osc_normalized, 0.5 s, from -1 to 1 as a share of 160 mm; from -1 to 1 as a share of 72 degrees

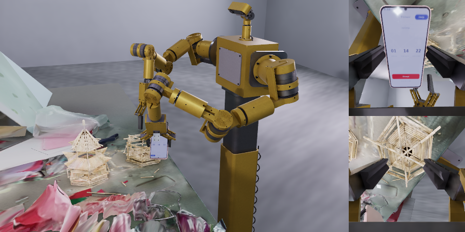R 466 -27 167, 9 9 -99, -88 -46 -13, 68. L 472 202 167, -24 -56 -79, 93 -38 -1, 79. Camera 937 1679 869, -32 -88 -34, -94 34 0

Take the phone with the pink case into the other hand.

[0.332, 0.559, 0.107, 0.224, -0.265, 0.231, -0.54, 0.000, 0.000, 0.001, 0.000, -0.001, -0.001, -0.49]
